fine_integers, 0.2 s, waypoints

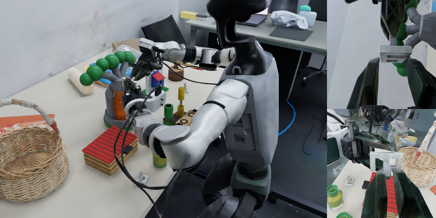R 302 72 230, -7 99 -13, 99 9 13, 8. L 300 110 226, 73 -65 21, 14 -16 -98, 28. Camera -125 688 609, 39 -74 -55, -88 -47 1
30236,7176,23022,-11719,-14410,-11899,774,29968,11014,22553,-6957,15097,-18838,2777

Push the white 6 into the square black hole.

30146,7190,23107,-11618,-14449,-11919,0,30008,10925,22656,-6789,15213,-18774,0
